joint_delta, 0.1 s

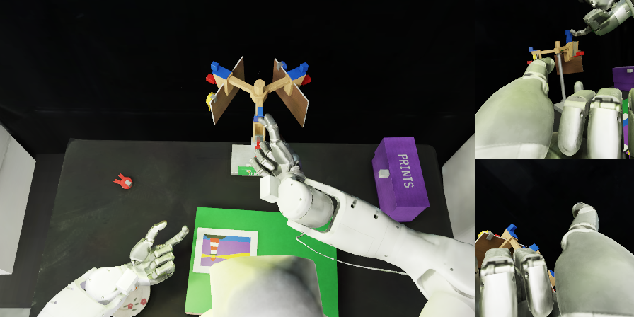R joints 81 -37 10 106 53 -44 28, 560 9 387, 64 64 43, -47 -12 87, 93, tips -62 -45 199, -60 -153 199, -22 -77 99, -1 -79 92, 17 -86 81. L joints 7 -76 47 105 51 29 -24, 366 213 200, 56 -54 63, 0 -76 -65, 48, tips -50 70 198, -49 128 199, -20 76 100, 0 77 94, 19 84 83. Camera 49 44 1232, 45 1 -90, 2 -100 -1

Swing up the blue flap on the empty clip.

R481514510486501525528502t500499500i500500500 L500500500500500500500501t500500500i500499500m500500500r500500500l500500500
